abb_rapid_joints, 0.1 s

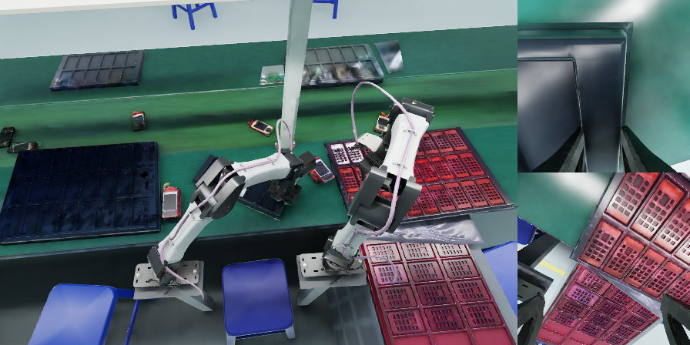R joints -32 90 89 -89 0 -67, 227 -400 227, -1 0 -100, 57 -82 -1, 89. L joints -59 138 111 -64 0 -30, 240 -130 29, -1 1 -100, -48 -88 -1, 26. Camera -197 -23 938, 53 -2 -85, -6 -100 -1
T_ROB_R: MoveAbsJ [-31.7,90.4,88.5,-88.7,0.1,-66.8], vmax, fine, tool0;
T_ROB_R: g_MoveTo 89.4;
T_ROB_L: MoveAbsJ [-58.5,138.4,111.3,-64.1,0.1,-29.6], vmax, fine, tool0;
T_ROB_L: g_MoveTo 25.7;

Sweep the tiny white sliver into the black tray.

T_ROB_R: g_MoveTo 89.6;
T_ROB_L: MoveAbsJ [-58.1,138.8,111.0,-62.7,-0.1,-30.2], vmax, fine, tool0;
T_ROB_L: g_MoveTo 0.0;
